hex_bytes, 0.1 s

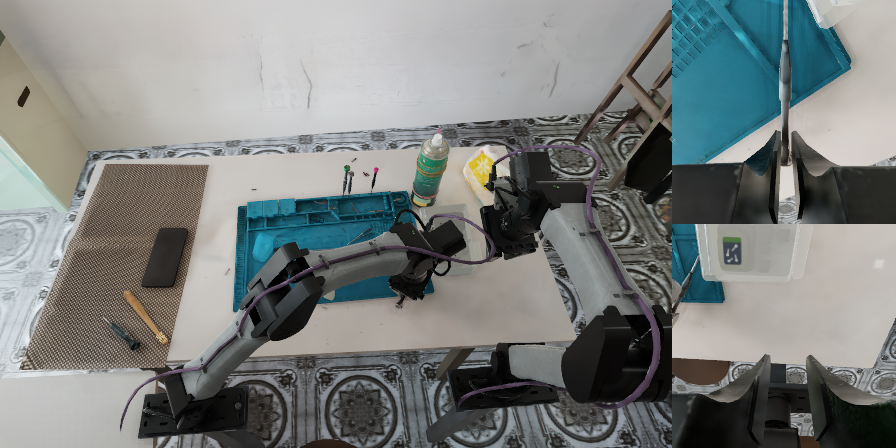R 326 745 425, -3 95 32, 99 0 11, 33. L 150 870 395, 15 95 26, 85 1 -52, 9. Camera 906, -1 83 56, 100 1 0

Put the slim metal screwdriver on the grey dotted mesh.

8008008008008008009DC7F875B7D67FD8147F0FFF
